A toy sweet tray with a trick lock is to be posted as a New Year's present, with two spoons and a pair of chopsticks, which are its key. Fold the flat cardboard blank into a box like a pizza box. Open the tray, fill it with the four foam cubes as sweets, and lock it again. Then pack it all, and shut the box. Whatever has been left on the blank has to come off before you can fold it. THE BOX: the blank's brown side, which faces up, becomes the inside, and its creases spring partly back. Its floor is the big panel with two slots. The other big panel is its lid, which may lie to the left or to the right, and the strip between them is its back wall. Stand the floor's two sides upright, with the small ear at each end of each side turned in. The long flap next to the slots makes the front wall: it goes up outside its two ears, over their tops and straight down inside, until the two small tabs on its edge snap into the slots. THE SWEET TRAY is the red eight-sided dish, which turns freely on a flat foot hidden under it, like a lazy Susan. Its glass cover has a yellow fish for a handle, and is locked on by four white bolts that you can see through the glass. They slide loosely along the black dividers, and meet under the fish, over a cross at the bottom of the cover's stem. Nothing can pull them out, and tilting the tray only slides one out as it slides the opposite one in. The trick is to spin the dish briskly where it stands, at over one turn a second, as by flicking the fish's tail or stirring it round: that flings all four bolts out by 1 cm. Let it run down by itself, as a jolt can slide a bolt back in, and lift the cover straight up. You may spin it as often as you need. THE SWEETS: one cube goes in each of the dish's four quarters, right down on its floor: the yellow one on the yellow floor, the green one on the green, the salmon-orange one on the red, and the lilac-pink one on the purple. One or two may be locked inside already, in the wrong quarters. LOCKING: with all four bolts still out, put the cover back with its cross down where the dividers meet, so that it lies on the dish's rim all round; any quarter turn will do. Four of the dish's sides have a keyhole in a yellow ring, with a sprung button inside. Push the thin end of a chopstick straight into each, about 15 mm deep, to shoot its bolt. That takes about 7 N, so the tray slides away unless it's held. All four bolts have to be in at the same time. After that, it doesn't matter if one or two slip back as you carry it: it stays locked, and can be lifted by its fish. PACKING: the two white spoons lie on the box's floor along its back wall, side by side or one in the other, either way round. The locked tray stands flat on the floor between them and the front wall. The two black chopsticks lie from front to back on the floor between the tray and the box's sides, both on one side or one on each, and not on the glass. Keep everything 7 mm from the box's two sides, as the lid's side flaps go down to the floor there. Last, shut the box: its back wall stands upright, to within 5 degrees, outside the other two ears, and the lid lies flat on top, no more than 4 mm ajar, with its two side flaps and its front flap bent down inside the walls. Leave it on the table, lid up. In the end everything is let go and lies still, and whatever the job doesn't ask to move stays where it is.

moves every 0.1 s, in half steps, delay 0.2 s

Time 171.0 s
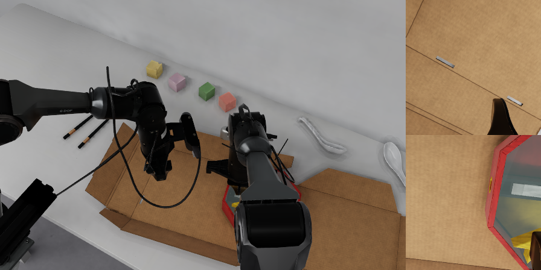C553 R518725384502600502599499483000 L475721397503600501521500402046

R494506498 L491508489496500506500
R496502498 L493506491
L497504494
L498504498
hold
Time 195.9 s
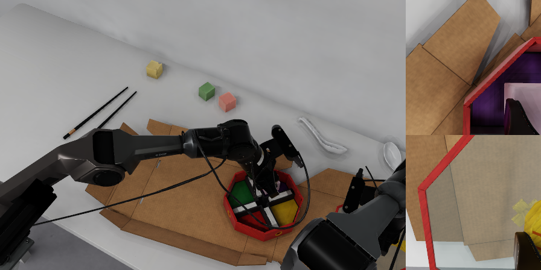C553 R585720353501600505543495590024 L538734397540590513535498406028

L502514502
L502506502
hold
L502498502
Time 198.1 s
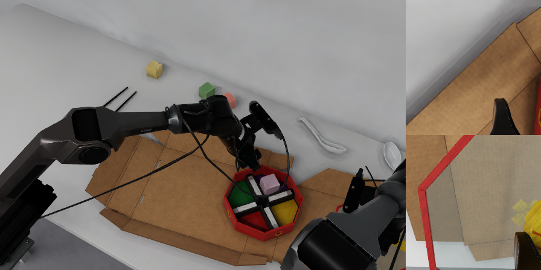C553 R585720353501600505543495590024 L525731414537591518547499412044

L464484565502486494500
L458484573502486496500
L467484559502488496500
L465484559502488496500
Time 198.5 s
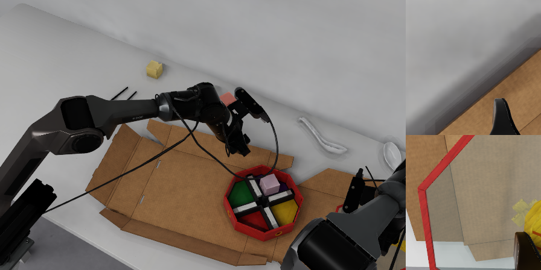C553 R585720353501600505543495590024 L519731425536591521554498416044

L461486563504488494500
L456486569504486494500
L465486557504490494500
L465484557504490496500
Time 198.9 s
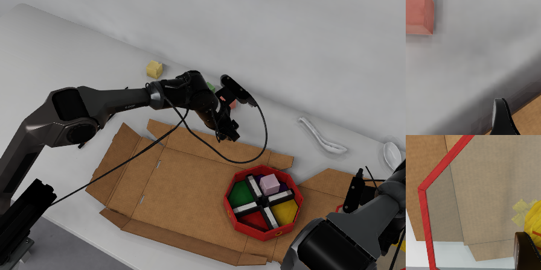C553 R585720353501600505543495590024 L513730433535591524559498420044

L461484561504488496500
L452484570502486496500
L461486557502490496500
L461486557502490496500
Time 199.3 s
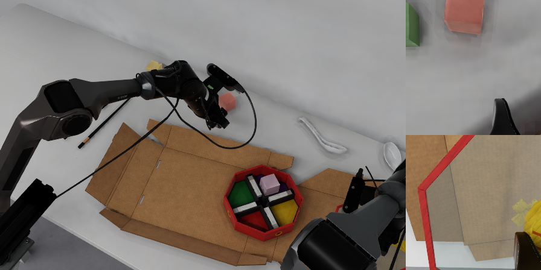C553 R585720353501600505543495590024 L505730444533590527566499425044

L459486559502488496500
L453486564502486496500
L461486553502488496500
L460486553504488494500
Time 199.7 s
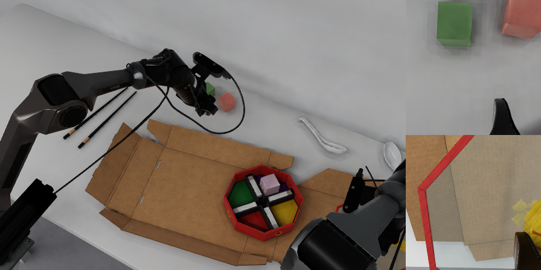C553 R585720353501600505543495590024 L497730454531590530571499430044

L457486557504488494500
L451484564504488494500
L461484553502490496500
L460484553502488496500
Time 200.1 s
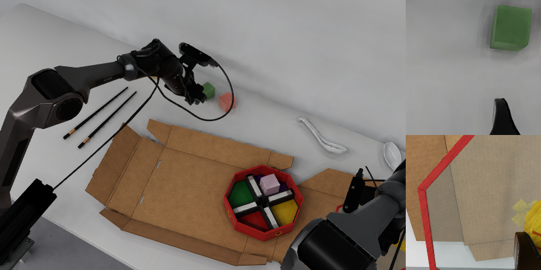C553 R585720353501600505543495590024 L489730463529590533576499435044

L457484557502488496500
L451488562502486496500
L458492551502488498500
L456498551500488498500
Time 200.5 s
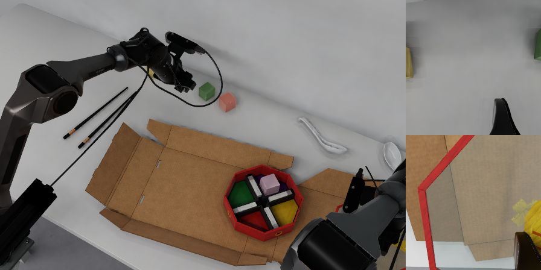C553 R585720353501600505543495590024 L483728471528589536580499440044

L453502554500488498500
L449502560500488498500
L456502549500488500500
L460502541498490500500
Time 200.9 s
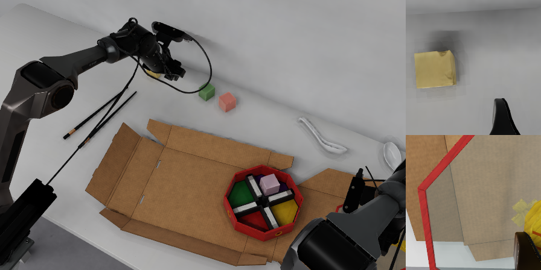C553 R585720353501600505543495590024 L474727481526588540585499447044

L469500534498492500500
L471500532500494500500
L474500528500494500500
L478502524
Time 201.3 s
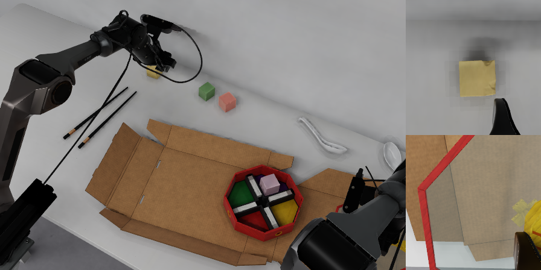C553 R585720353501600505543495590024 L468727488524588541588499452044

L484502519498496500500
L487502517
L487502515498496498500
L487502515
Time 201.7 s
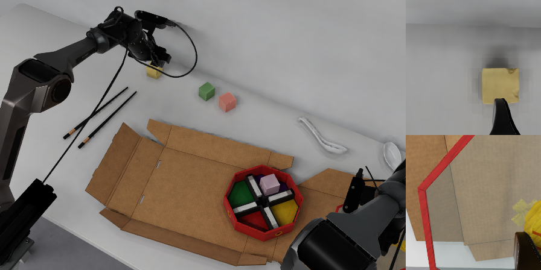C553 R585720353501600505543495590024 L465727491523588542589499454044

L487502515500496500500
L491500511
L496502506
L496502504
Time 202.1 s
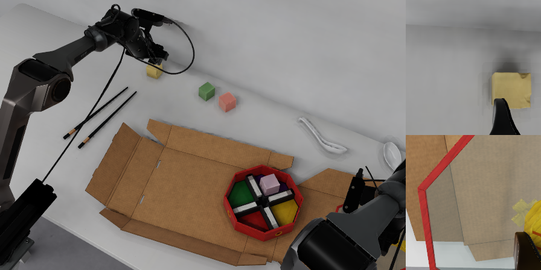C553 R585720353501600505543495590024 L464727493523588542589498455044

L496502504
L496502504
L496502504
L498502502
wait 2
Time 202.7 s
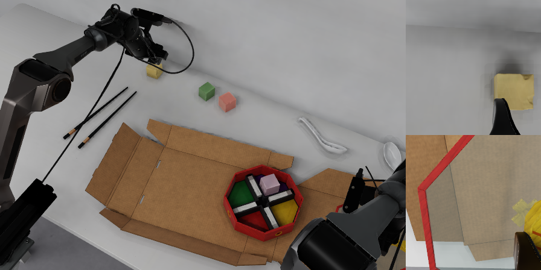C553 R585720353501600505543495590024 L463727493523588542590498455044

hold
L501518506500500500511
L501532510500502500511
L503540512500502500505
L505536512
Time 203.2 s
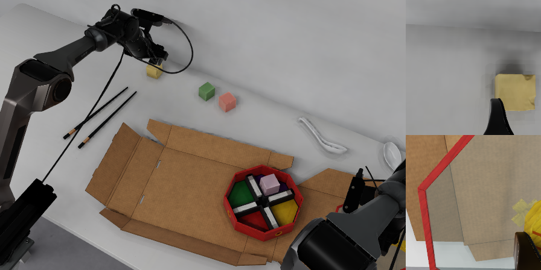C553 R585720353501600505543495590024 L463730494522588541590498456054

L505520510
L507514509
L507512509
L507512509
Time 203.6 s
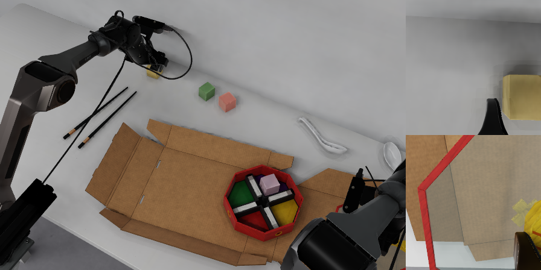C553 R585720353501600505543495590024 L463735495522589541589499455054

L507514509
L507514509
L507512509
L505508506
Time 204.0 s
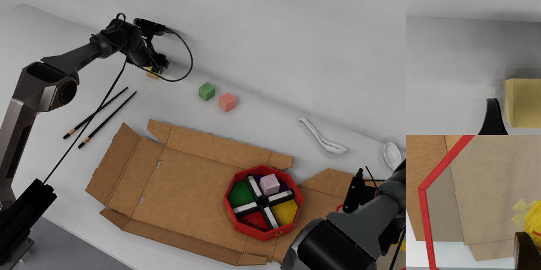C553 R585720353501600505543495590024 L463738495522589541589499455054

L505502506
L503498506
L504496504
L504496504
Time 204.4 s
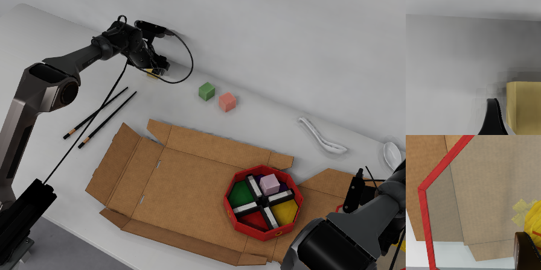C553 R585720353501600505543495590024 L463740496522589541589499455054

L504496504
L504496502
L502498502
hold
hold
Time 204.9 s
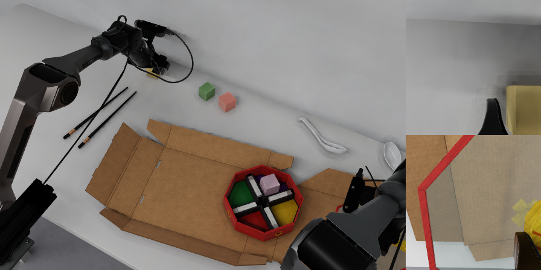C553 R585720353501600505543495590024 L464739496522588542589499455054

hold
L502500498500502500472
L502500500500502500472
L500500500500500500485
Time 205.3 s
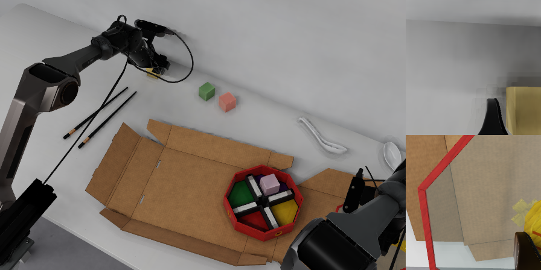C553 R585720353501600505543495590024 L464739497523588542589498455048

hold
L500460500
L498420498
L498428498
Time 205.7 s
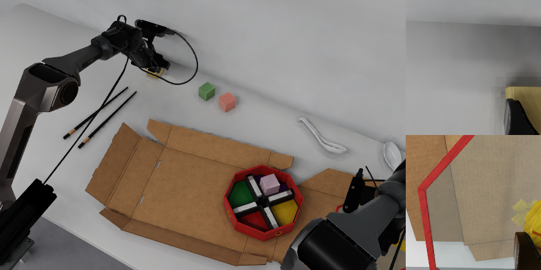C553 R585720353501600505543495590024 L464739497523588542589499454028

L498448496
L498474498
L498488496
L498490496
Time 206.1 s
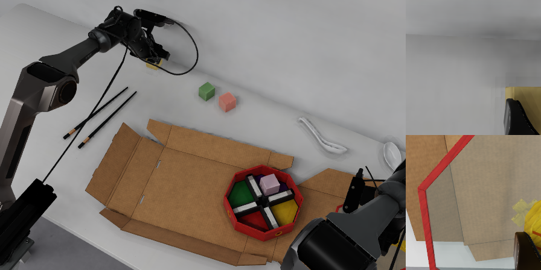C553 R585720353501600505543495590024 L464731497523588542589499455028

L498490498
L500490498
L500490498
L500492500
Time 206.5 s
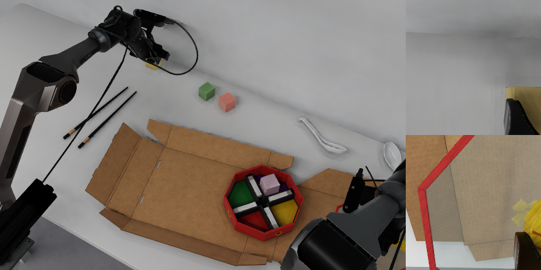C553 R585720353501600505543495590024 L464731497522588541589499455028

L500494500
hold
hold
hold
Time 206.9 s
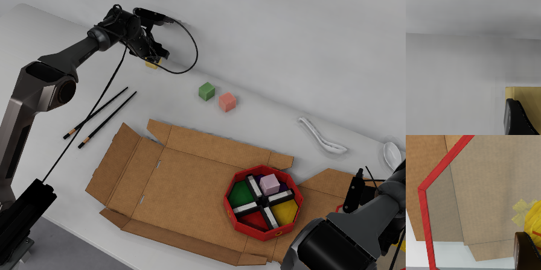C553 R585720353501600505543495590024 L464729497523588542589499455028

hold
L520482476500506500500
L540464449500510500500
L556470430500514500500
L567486421498516500500
L565502423498516500500
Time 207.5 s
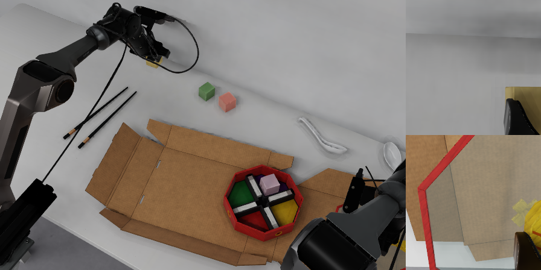C553 R585720353501600505543495590024 L468724491525588541587498451028

L544508451500510500500
L542506453502508500500
L549504446502510500500
L555502436502512500500
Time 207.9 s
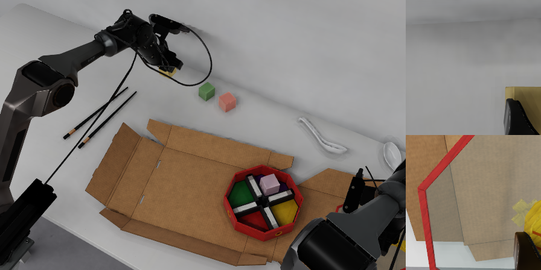C553 R585720353501600505543495590024 L476724481527588538584498445028

L544502451502510500500
L544502451502510500500
L546504448502510500500
L553504438504512500500
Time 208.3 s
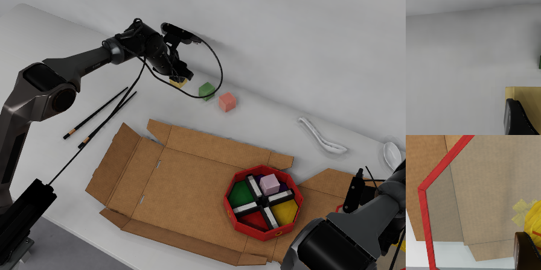C553 R585720353501600505543495590024 L484724472530588536580497440028

L542504451504510500500
L542504449502510500500
L547502446502512500500
L551502438502512500500
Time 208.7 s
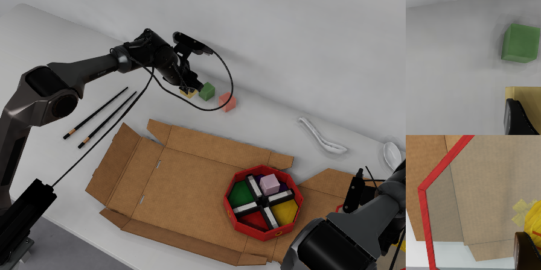C553 R585720353501600505543495590024 L491724463532588535577497436028

L540504451502510500500
L540504447502510500500
L545504442502512500500
L549504436504512500500
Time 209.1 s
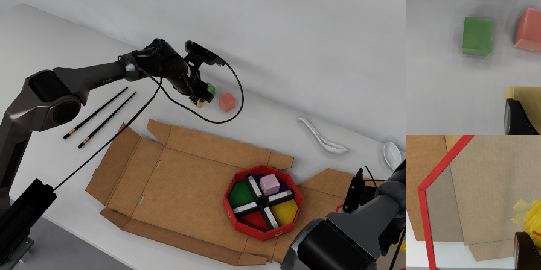C553 R585720353501600505543495590024 L498724455534588532573497432028

L540504449504510500500
L539504447502510500500
L541502441502512500500
L548504434502512500500
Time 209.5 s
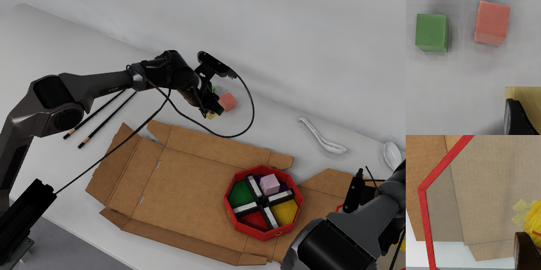C553 R585720353501600505543495590024 L505724445536588530568497427028

L536504449502510500500
L539502447502510500500
L541506441502512500500
L546506432502512500500
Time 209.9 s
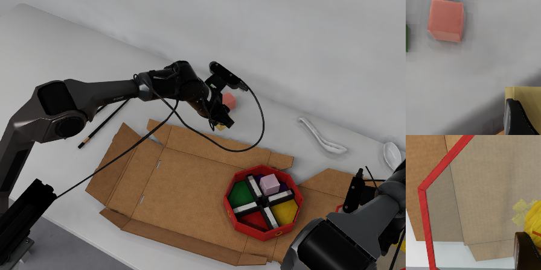C553 R585720353501600505543495590024 L511723435539588528564497423028

L535512445502510502500
L535516445502510502500
L537520439502510504500
L542520431502512504500
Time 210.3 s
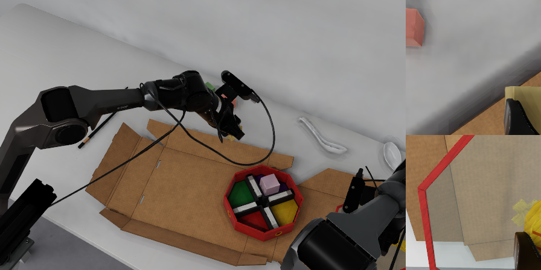C553 R585720353501600505543495590024 L518722426542587527559496419028

L531520444502510504500
L531518444502510504500
L535518439502510504500
L540518431502512504500
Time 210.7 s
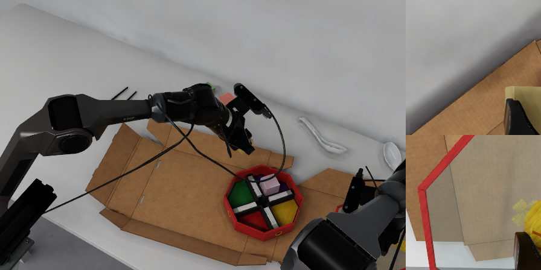C553 R585720353501600505543495590024 L524722416544587524554496416028

L531518444502510504500
L531518442502510504500
L533518439502510502500
L540518429502512502500
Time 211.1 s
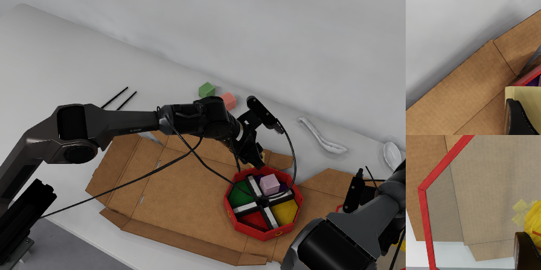C553 R585720353501600505543495590024 L530722406546586522548496413028

L529520444502510504500
L529520442502510504500
L533520437502510504500
L540520429502512504500
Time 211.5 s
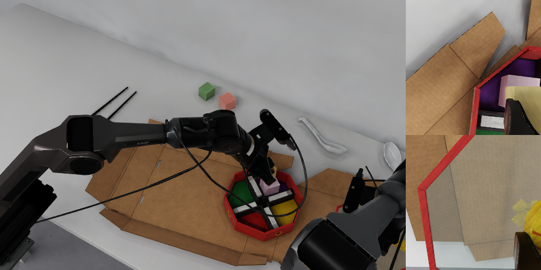C553 R585720353501600505543495590024 L535721397547586519544496410028

L527520444502510504500
L520536451501508506500
L519548459501506506500
L519554463501506508500
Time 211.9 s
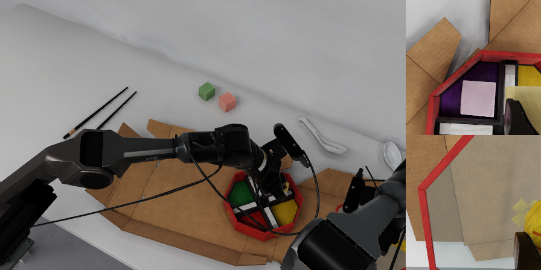C553 R585720353501600505543495590024 L541722388548586517539496408028

L515550467501506508500
L508548477501504506500
L501544486501502506500
L501542492
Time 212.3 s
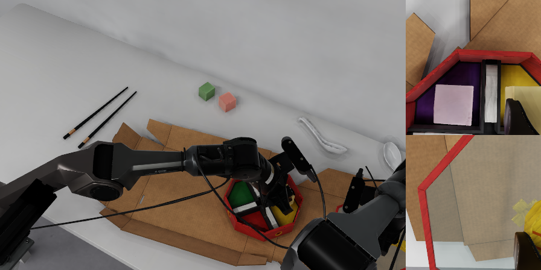C553 R585720353501600505543495590024 L544727383547587515536497407028

L500542494
L502542494
L502542494
L502542496
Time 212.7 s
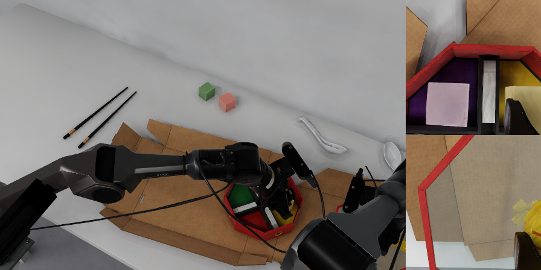C553 R585720353501600505543495590024 L544731382546588515536497407028

L500538496
L500532496
L500526496
L502520496
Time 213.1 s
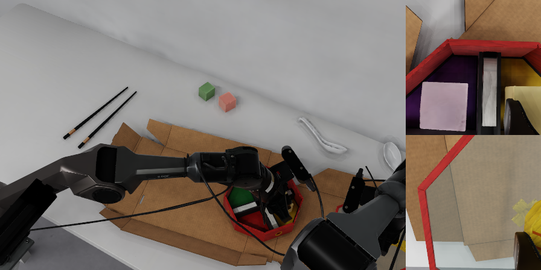C553 R585720353501600505543495590024 L544733382546588515536497407028

L502520496
L500520496
L502514496
L502510496
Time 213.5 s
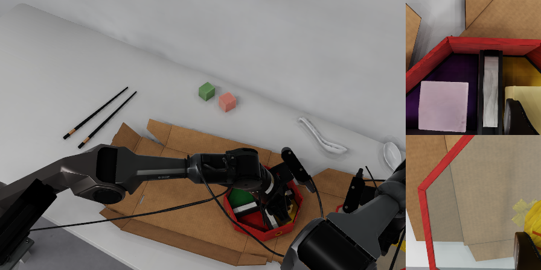C553 R585720353501600505543495590024 L544735382545588515536498407028

L500506498
hold
hold
hold
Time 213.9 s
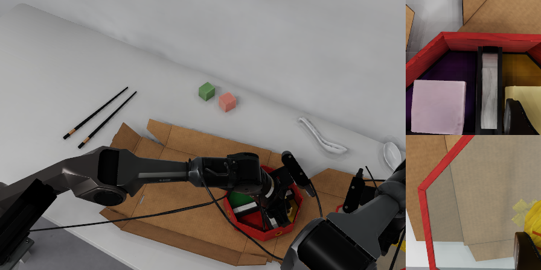C553 R585720353501600505543495590024 L544736382545588516536498407028

hold
L500498500500500500517
L500500500500502500517
L500500500500502500509
hold
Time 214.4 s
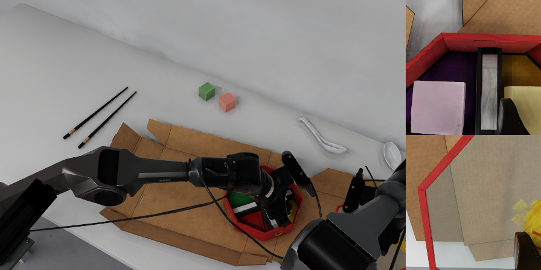C553 R585720353501600505543495590024 L544736382545588516536498407039

L495470510500500500500
L490440519
L478442546500496500500
L470454570500492498500
L465476583498490498500
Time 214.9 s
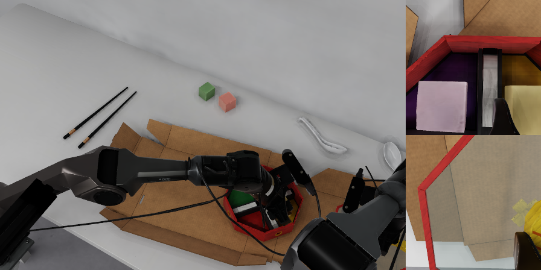C553 R585720353501600505543495590024 L543732383545588516535499406044

L467492588498490498500
L467494586498490498500
L467490582498490498500
L467488582498490498500
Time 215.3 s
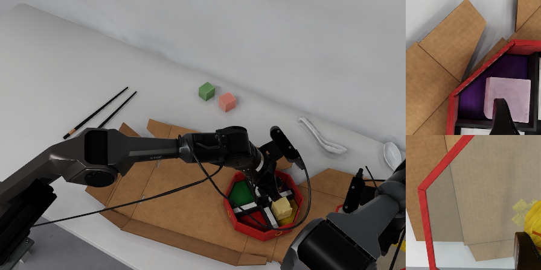C553 R585720353501600505543495590024 L537730397543588519541499409044

L467488584500492498500
L467488584500492498500
L465488583498492498500
L463488581498490498500
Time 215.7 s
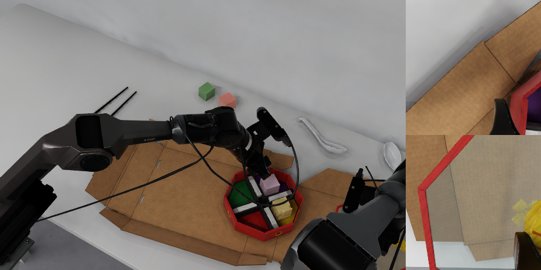C553 R585720353501600505543495590024 L532730409542588521545499411044

L463488581498490498500
L463488581500490498500
L461488581500492498500
L461488579500492498500
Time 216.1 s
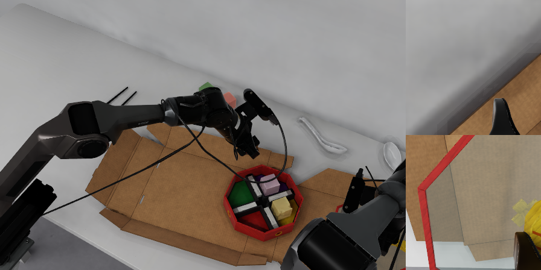C553 R585720353501600505543495590024 L525730424541588523551499414044

L461488579498492498500
L459488581498490496500
L459488579498490496500
L459488581500492496500
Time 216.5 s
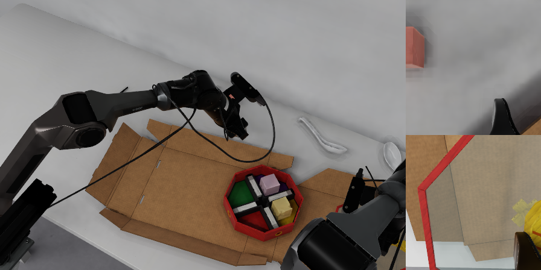C553 R585720353501600505543495590024 L520730435540588525555499416044

L459488581500492498500
L461486579500492498500
L459490579498490498500
L456502575498490500500
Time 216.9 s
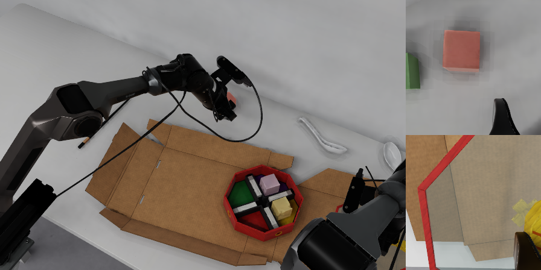C553 R585720353501600505543495590024 L512727450540587528559499420044

L456508569496492502500
L468508550496494502500
L473506540496496502500
L475506534
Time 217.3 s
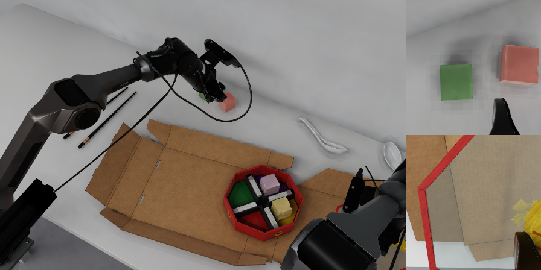C553 R585720353501600505543495590024 L507727461539587531563499422044

L479504532496496502500
L479506530
L480506524
L482506519
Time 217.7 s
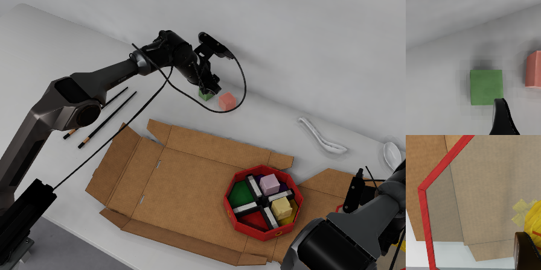C553 R585720353501600505543495590024 L504727467538587531565499424044

L487506517496498500500
L487506515
L487506515
L487506515498498502500
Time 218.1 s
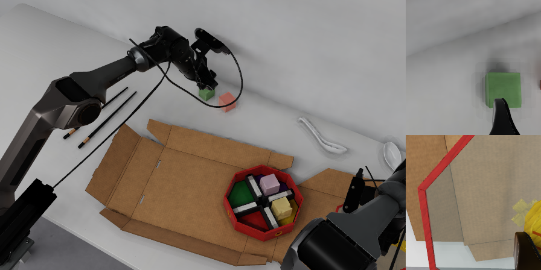C553 R585720353501600505543495590024 L501727471538587531566499425044

L491506509
L494506505
L494506503
L492506503
